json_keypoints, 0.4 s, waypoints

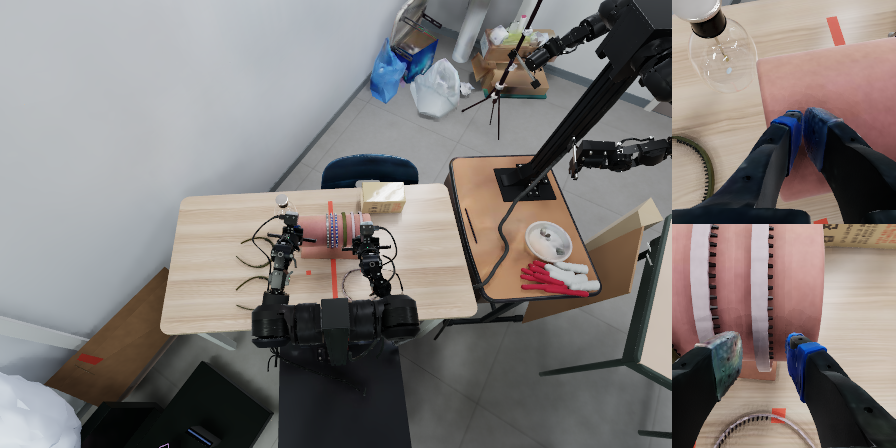R 348 -119 191, 77 0 -64, 0 -100 0, 23. L 392 116 213, 77 -17 -61, -21 -98 0, 1. Camera -179 3 1316, 46 -2 -89, -6 -100 -1
{"right": {"points": [256.0, -119.4, 267.9, 348.3, -97.5, 191.3, 348.4, -140.7, 191.2]}, "left": {"points": [299.6, 136.2, 286.5, 390.3, 105.8, 213.2, 394.7, 126.7, 213.2]}}

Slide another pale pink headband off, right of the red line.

{"right": {"points": [262.0, -119.7, 263.6, 353.7, -97.7, 186.2, 353.9, -141.3, 186.4]}, "left": {"points": [298.9, 137.5, 279.9, 387.1, 107.7, 203.5, 391.4, 127.7, 203.4]}}
